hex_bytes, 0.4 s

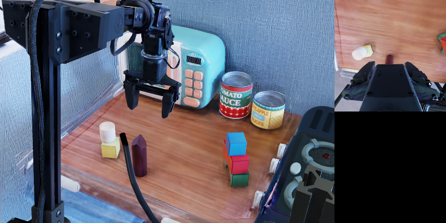R -30 413 612, -7 100 -5, 93 5 -35, 56. Camera 541, 0 57 82, 100 0 0

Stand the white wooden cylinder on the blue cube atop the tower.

81B4CB95D794872577000
